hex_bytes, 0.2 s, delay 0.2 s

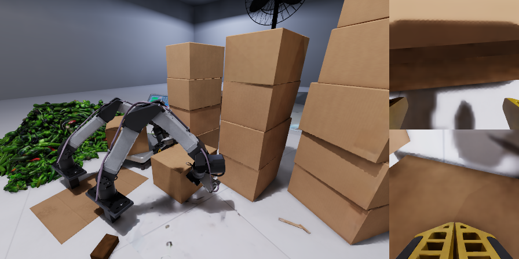R 16 501 650, -2 76 65, -65 48 -58, 0. L -157 499 852, 43 76 -49, -72 -4 -69, 93. Camera 615, 0 36 93, 100 0 0

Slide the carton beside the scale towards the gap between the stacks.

7F97FC803800800800FFF8087FF7FD800800800000
